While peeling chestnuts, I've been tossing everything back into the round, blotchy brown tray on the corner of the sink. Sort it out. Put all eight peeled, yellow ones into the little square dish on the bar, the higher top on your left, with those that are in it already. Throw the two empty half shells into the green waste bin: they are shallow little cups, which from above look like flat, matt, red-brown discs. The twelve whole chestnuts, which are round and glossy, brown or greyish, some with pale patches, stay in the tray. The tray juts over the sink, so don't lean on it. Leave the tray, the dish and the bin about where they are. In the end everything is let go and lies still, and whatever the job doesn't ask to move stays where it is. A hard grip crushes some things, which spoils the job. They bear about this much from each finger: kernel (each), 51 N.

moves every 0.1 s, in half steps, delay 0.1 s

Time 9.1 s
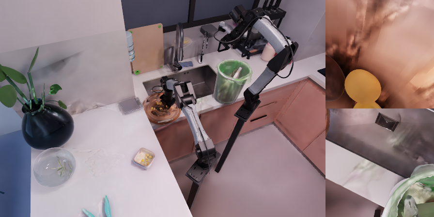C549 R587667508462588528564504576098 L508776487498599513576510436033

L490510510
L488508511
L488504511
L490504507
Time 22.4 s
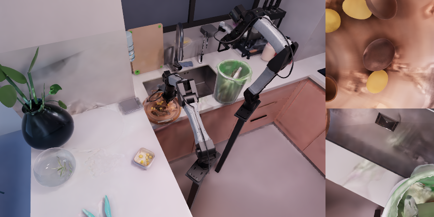C549 R587667508462588528564504576098 L511765492493598517573494568028

hold
L499514498
L500526500
L503540501
L503552501
L502554499
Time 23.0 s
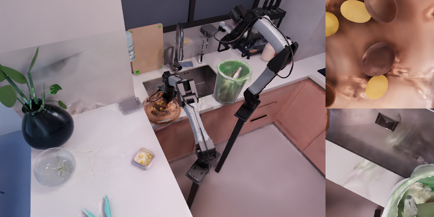C549 R587667508462588528564504576098 L511768493493598517573494568028

L501546502
L500532507
L498520511
L498512511
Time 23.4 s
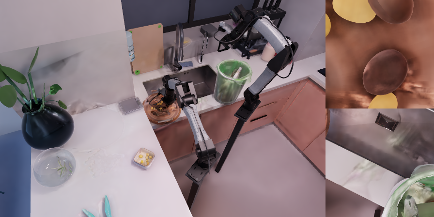C549 R587667508462588528564504576098 L511775492493599516573494568028

L500512507
L501512502
L502510499
L502510499
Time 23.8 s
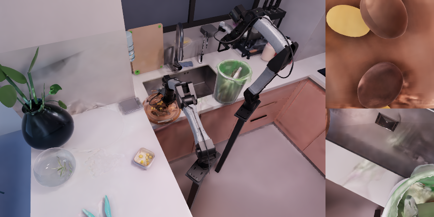C549 R587667508462588528564504576098 L510776493493598517573494568028

L502508499
L502508499
L502508499
L502504499500502500495
L503502501500502500495
